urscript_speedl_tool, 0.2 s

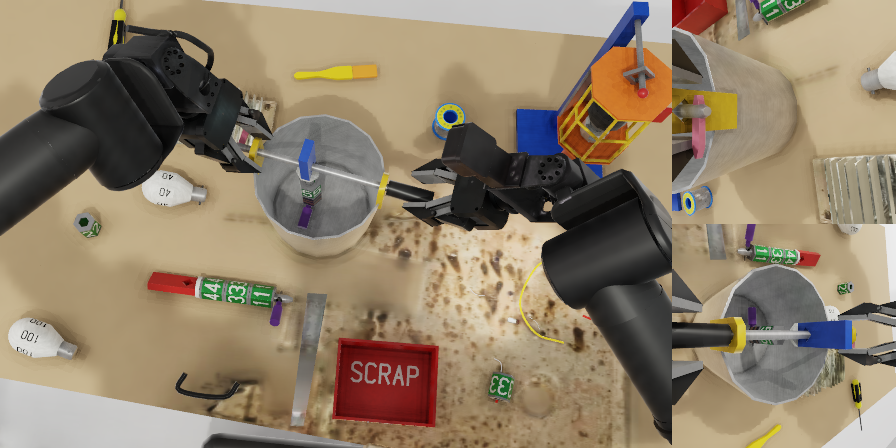R 108 898 295, -68 70 20, 28 -1 96, 37. L -107 905 356, 49 86 -14, 28 -1 96, 41. Camera 1087, 0 96 27, 100 0 0

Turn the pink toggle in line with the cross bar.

speedl(in_tool([-0.003, -0.001, 0.030, 0.01, -0.01, 0.02]), a=5) # right
rq_move(255) # right
speedl(in_tool([-0.005, 0.002, 0.031, 0.00, 0.00, 0.00]), a=5) # left
rq_move(156) # left
